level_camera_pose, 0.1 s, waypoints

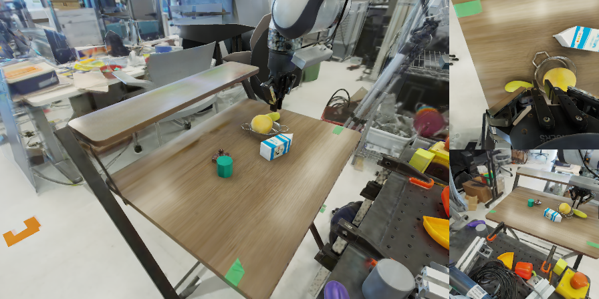R 158 318 670, 0 100 0, -71 0 -70, 19. Camera 401, 0 58 81, 100 -1 0
R539579417500600500429500430019

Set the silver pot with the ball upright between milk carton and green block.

R540586417500600500428501430019
